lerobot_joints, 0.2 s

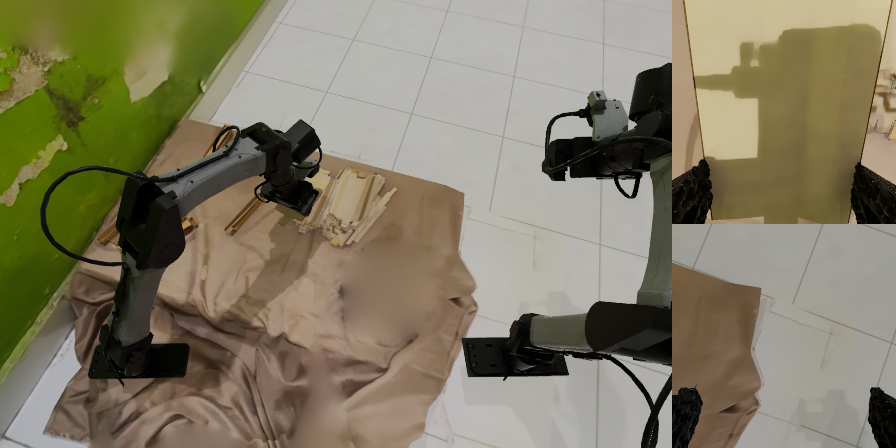R joints -13 76 98 -83 -5 -13, 275 -446 316, 48 -1 -88, 0 -100 2, 94. L joints -43 128 114 -68 1 -14, 341 80 82, 8 -11 -99, -49 -87 5, 76. Camera -157 -8 875, 49 -1 -87, -1 -100 1
{"right_j1.pos": -13.1, "right_j2.pos": 76.2, "right_j3.pos": 97.9, "right_j4.pos": -83.3, "right_j5.pos": -5.0, "right_j6.pos": -12.5, "right_grip.pos": 100, "left_j1.pos": -43.0, "left_j2.pos": 127.9, "left_j3.pos": 113.7, "left_j4.pos": -67.9, "left_j5.pos": 1.4, "left_j6.pos": -14.3, "left_grip.pos": 81}

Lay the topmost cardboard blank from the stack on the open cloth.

{"right_j1.pos": -13.1, "right_j2.pos": 76.2, "right_j3.pos": 97.9, "right_j4.pos": -83.3, "right_j5.pos": -5.0, "right_j6.pos": -12.5, "right_grip.pos": 100, "left_j1.pos": -44.2, "left_j2.pos": 120.5, "left_j3.pos": 104.4, "left_j4.pos": -64.4, "left_j5.pos": 0.6, "left_j6.pos": -11.6, "left_grip.pos": 78}
